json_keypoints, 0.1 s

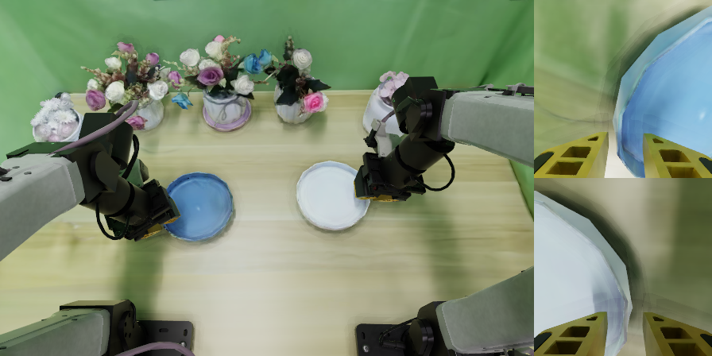R 260 -181 33, -1 23 -97, -1 -97 -23, 22. L 198 203 39, 10 -20 -98, 50 -84 22, 21. Camera -5 6 584, 48 2 -88, 2 -100 -1
{"right": {"points": [261.1, -207.8, 150.3, 260.1, -160.5, 38.1, 259.7, -201.1, 28.7]}, "left": {"points": [185.9, 226.5, 155.7, 208.7, 185.7, 43.2, 188.2, 220.3, 34.1]}}

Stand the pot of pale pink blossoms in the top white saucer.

{"right": {"points": [261.7, -213.1, 174.2, 262.9, -164.5, 62.1, 262.5, -210.0, 52.0]}, "left": {"points": [184.0, 232.7, 178.4, 208.8, 191.5, 66.0, 185.9, 230.6, 56.2]}}
